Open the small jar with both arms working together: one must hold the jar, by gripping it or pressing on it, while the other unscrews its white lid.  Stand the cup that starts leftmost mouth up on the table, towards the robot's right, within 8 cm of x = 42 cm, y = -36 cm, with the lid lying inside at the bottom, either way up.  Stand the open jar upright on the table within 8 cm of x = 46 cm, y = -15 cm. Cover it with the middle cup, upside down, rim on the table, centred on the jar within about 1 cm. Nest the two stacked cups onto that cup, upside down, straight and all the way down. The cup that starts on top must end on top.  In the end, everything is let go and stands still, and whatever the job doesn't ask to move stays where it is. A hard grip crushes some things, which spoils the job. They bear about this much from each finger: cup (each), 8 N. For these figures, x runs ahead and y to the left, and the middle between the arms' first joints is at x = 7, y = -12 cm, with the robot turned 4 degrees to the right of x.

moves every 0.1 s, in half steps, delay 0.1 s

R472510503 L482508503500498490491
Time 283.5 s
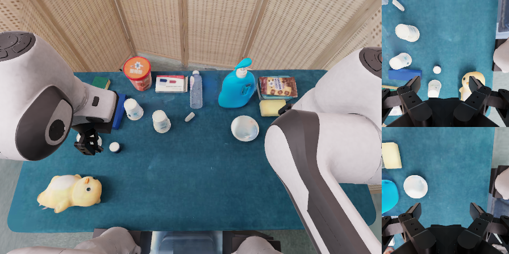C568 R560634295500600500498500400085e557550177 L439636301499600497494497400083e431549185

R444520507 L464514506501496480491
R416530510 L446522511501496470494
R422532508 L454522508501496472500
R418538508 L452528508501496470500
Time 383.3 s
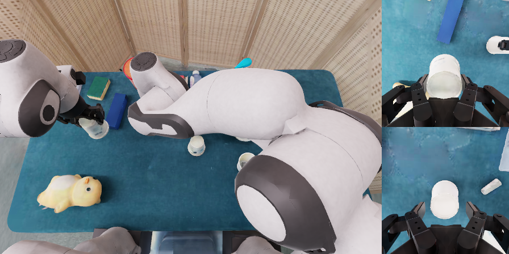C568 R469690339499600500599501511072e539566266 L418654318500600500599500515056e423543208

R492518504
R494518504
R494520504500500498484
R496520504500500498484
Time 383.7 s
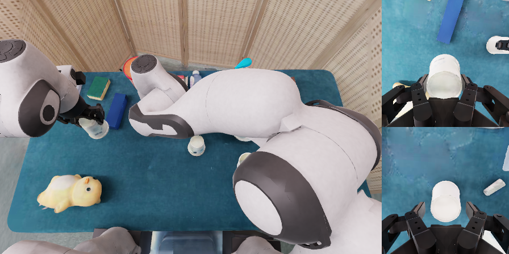C568 R468692339499600499599501511069e539567267 L418654318500600500599500515056e423543208

R496520506502500498487
R496520506
R498518506
R498516506
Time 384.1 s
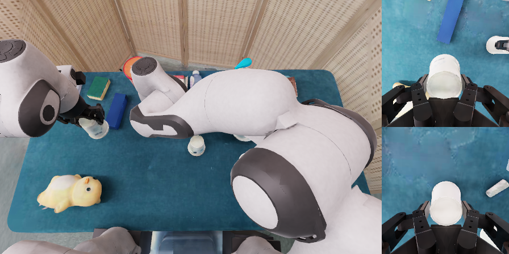C568 R468694339499600499599501511056e539568269 L418654318500600500599500515056e423543208

R498514506
R500512506
R500512506
R500512506
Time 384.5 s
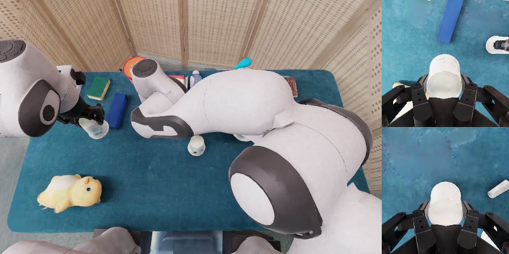C568 R468696339499600499599501511056e539569269 L418654317500600500599500515056e423543208

R500512506
R500514506
R500516506
R500500500500500500500
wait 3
R500480500
R500460500
R500416500
R502376496
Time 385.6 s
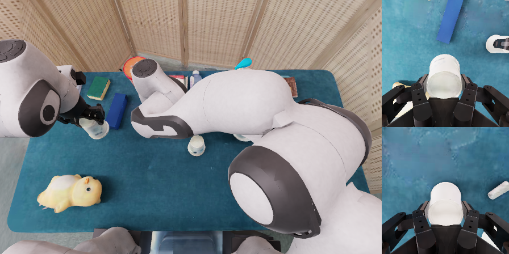C568 R467692341498600501599502510056e539567267 L419654317500600500599500515056e423543208

R506388490
R511418485
R515458483496496498500
R515486481494496498500
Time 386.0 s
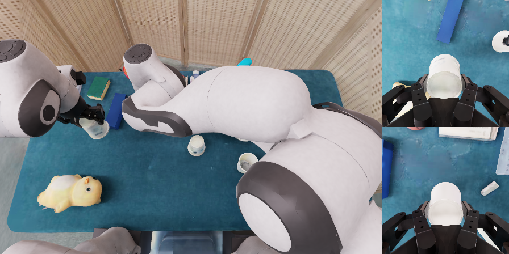C568 R466680342498600503600502509056e540563264 L419654317500600500599500515056e423543208

R515498479492496498500
R515498479492496498500
R511496483494496498500
R507492490
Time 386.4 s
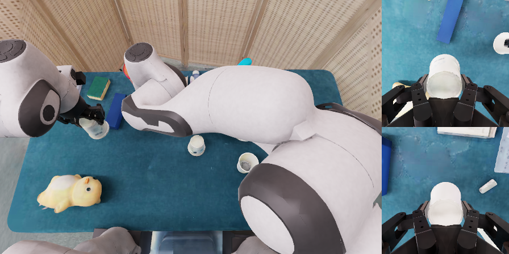C568 R468681340499600499599501510056e540563263 L419654317500600500599500515056e423543208

R504490494
R502492496
R502494498
hold
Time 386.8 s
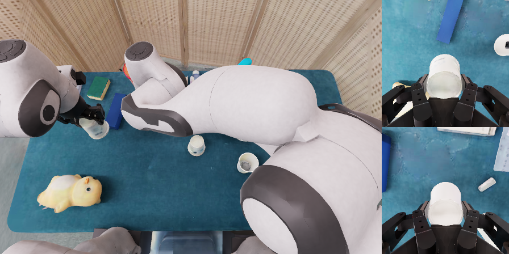C568 R468680339499600499599501511056e540562263 L419654317500600500599500515056e423543208

hold
hold
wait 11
R521494485502516500500
R545484470502530500500
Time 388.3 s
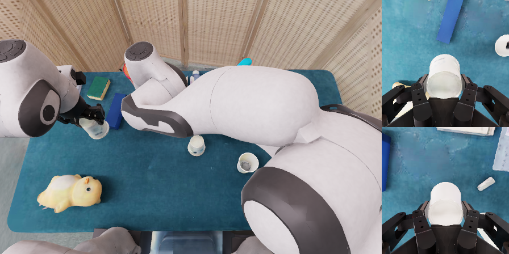C568 R468680339499600499599501511056e541561262 L419654317500600500599500515056e423543208

R547484470502530500500
R562474461504536500500
R570468453506542500500
R558472459506536500500
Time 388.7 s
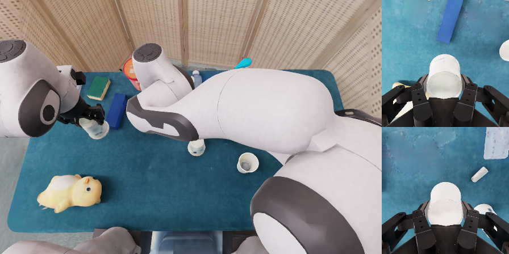C568 R476678334499600497600501493056e543557256 L419654317500600500599500515056e423543208

R566470453506540498500
R572470448506544498500
R558476459506538498500
R566474455506540498500
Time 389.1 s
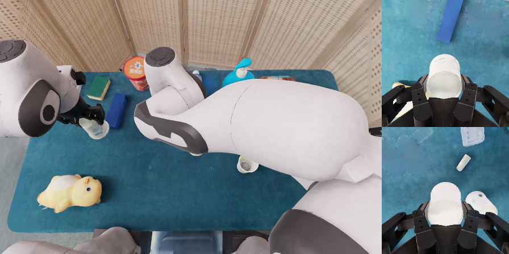C568 R484675329499600497597500477056e545552249 L419654317500600500599500515056e423543208

R570472451506544500500
R556476461506536500500
R564474457506540498500
R564474457508540498500
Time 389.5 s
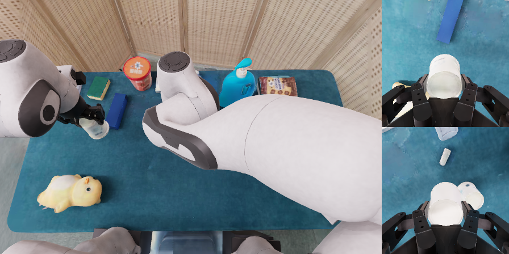C568 R492672323499600497592500461056e547548240 L419654317500600500599500515056e423543208

R556478461506538500500
R554482463506536500500
R548486468506534500500
R543490472506532498500
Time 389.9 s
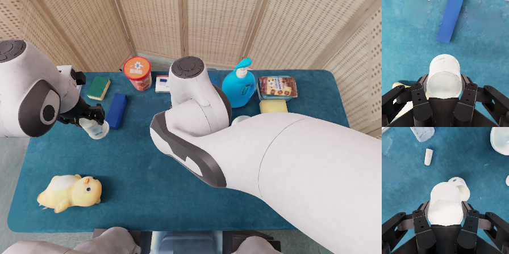C568 R499670318499600497584499447056e548545231 L419654317500600500599500515056e423543208

R537492476506528498500
R529494483506522500500
R521500487506520500500
R518506491506518500500
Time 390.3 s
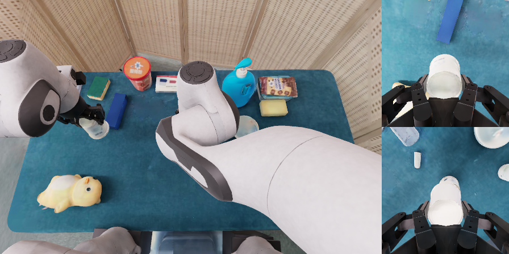C568 R503669315500600498578499438056e549544227 L419654317500600500599500515056e423543208

R514512493506518500500
R512516495506518500500
R512514497506516500500
R508510500504512500500
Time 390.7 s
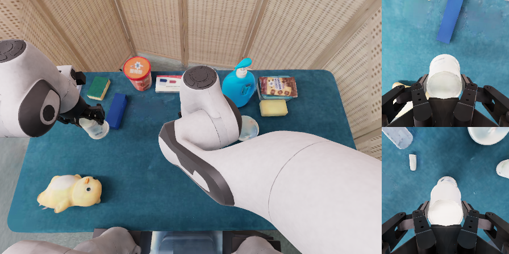C568 R505671314500600499575499434056e549544226 L419654317500600500599500515056e423543208

R506504502504510500500
R504502504504508500500
R504500504504506500500
R504500504504506500500
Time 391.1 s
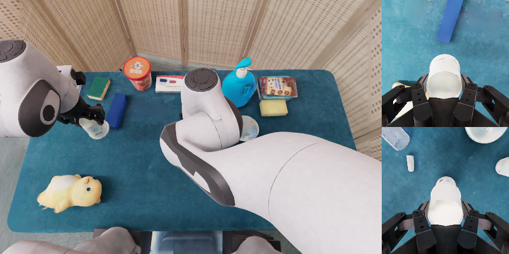C568 R505672314500600499573500432056e549544226 L419654317500600500599500515056e423543208

R504500502
hold
hold
hold
